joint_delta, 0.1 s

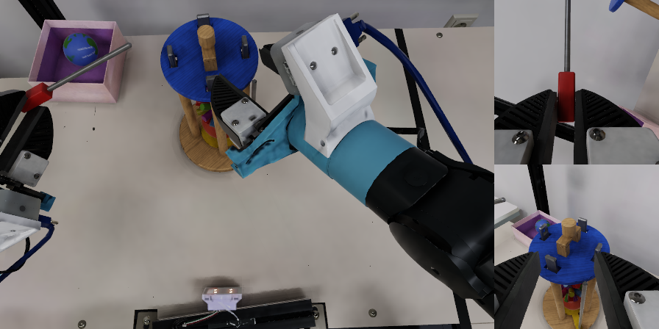R joints 36 69 -56 -8 13 8, 336 -45 302, 76 54 -36, 58 -82 0, 52. L joints 11 60 -16 46 -53 33, 324 214 261, 92 -39 6, -11 -39 -91, 15. Camera 118 -34 622, 33 -2 -94, -4 -100 1

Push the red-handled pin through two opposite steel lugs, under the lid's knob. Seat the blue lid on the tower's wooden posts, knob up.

R493432636468367527501 L531532472553482559485
